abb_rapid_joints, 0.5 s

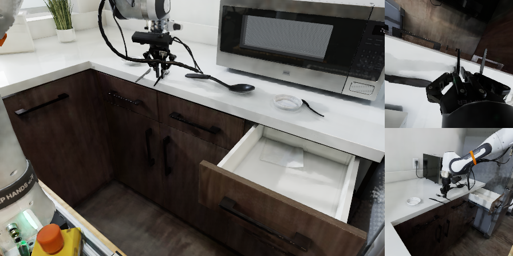R joints -10 35 30 -99 -21 129 8, 638 191 18, -1 2 -100, -36 93 2, 18. Camera -54 -506 398, 67 51 -55, 62 -79 1
MoveAbsJ [-10.0,34.8,30.3,-99.1,-21.2,128.6,7.9], vmax, fine, tool0;
g_MoveTo 18.0;

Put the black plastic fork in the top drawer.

MoveAbsJ [-9.8,34.9,30.3,-99.2,-22.5,128.7,9.6], vmax, fine, tool0;
g_MoveTo 0.4;
